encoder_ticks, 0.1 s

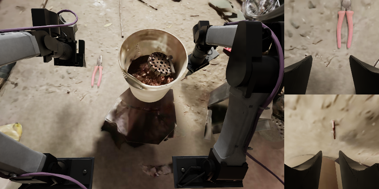R joints -2 137 91 -41 5 58, 422 -250 64, 5 -10 -99, -87 -49 1, 29. L joints 0 109 67 -19 2 4, 414 250 161, 48 -3 -88, -7 -100 -1, 66. Camera 72 -21 696, 35 -2 -94, -1 -100 1
2026,3606,3085,1578,2111,2713,29,2050,3290,2809,1829,2067,2097,66

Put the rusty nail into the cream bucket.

2025,3613,3085,1574,2105,2701,28,2067,3270,2785,1842,2087,2113,66
